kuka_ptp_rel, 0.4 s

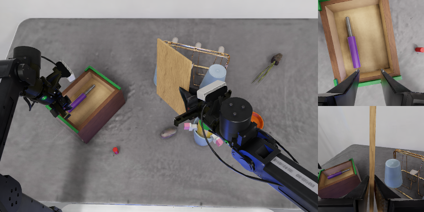R joints 39 70 49 9 2 13, 338 -47 273, 76 59 -26, 54 -80 -24, 6. L joints 6 94 87 -70 12 52, 347 301 170, 20 -19 -96, -74 -67 -2, 34. Camera 1 -6 864, 44 3 -90, 2 -100 -3

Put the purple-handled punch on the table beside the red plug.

R: PTP_REL {A1 -0.02, A2 0.00, A3 0.04, A4 -0.12, A5 0.04, A6 0.15}
R: GRIP(0.0)
L: PTP_REL {A1 3.75, A2 1.83, A3 -2.08, A4 5.58, A5 1.43, A6 -3.28}
L: GRIP(33.7)
